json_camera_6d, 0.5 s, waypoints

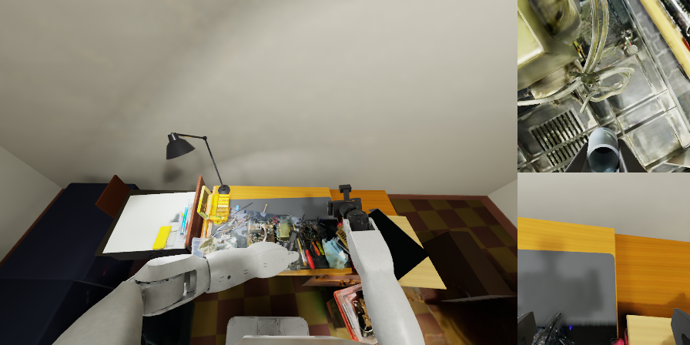R 375 136 843, 13 -19 97, 98 -11 -15, 89. L 135 389 885, 12 40 91, 90 35 -27, 18. Base. Camera 966, 0 -63 -77
{"right": {"position": [0.375, 0.136, 0.843], "rotation": [-0.136, -0.975, -0.173, 0.982, -0.110, -0.151], "gripper": 0.089}, "left": {"position": [0.135, 0.389, 0.885], "rotation": [0.429, -0.845, 0.320, 0.895, 0.351, -0.274], "gripper": 0.018}, "base": [0.000, 0.000, 0.000]}

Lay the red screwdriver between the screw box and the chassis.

{"right": {"position": [0.375, 0.136, 0.843], "rotation": [-0.136, -0.975, -0.174, 0.982, -0.110, -0.151], "gripper": 0.089}, "left": {"position": [0.137, 0.392, 0.886], "rotation": [0.429, -0.844, 0.321, 0.895, 0.348, -0.281], "gripper": 0.036}, "base": [0.000, 0.000, 0.000]}
